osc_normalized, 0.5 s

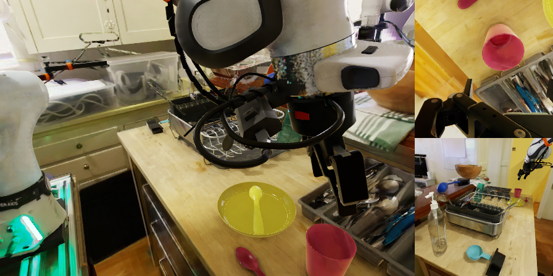R 475 -476 188, 21 -14 -97, 53 85 -1, 88. Camera 188 -645 427, 41 80 -43, 87 -48 -6

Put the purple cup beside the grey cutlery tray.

[0.002, -0.003, 0.000, 0.000, 0.000, 0.000, -0.99]
